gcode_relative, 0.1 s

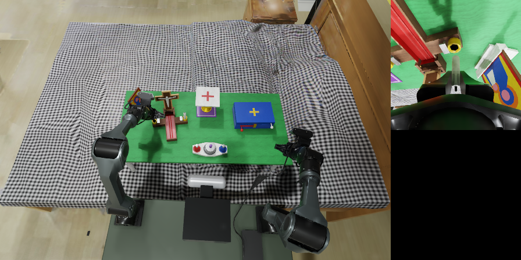R 269 -382 457, 51 -14 -85, 27 96 0, 29. L 463 253 377, 51 -6 -86, 13 99 1, 12. Camera -138 21 1347, 47 1 -88, 5 -100 2

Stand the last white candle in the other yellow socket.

T1 G91 G1 X0.0 Y0.0 Z0.0 A0.0 B0.0 C0.0 S29.0
T2 G91 G1 X-0.3 Y0.0 Z-0.5 A0.0 B0.0 C0.0 S5.8
